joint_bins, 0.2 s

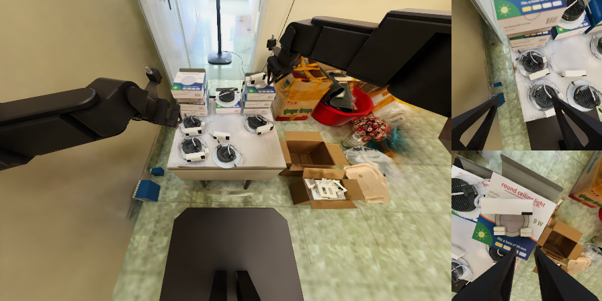R joints -83 24 90 -55 -87 -6 70, 750 -172 149, 22 9 -97, 42 -91 1, 32. L joints 64 -55 -79 126 72 57 -60, 531 227 150, 49 -10 -87, -21 -98 -1, 93. Torso joints 200. Base. Camera 221 27 463, 51 0 -86, 0 -100 0

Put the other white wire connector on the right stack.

125 144 127 107 128 123 130 86 128 128 128 128 128 128 128 242 128 128 128 128
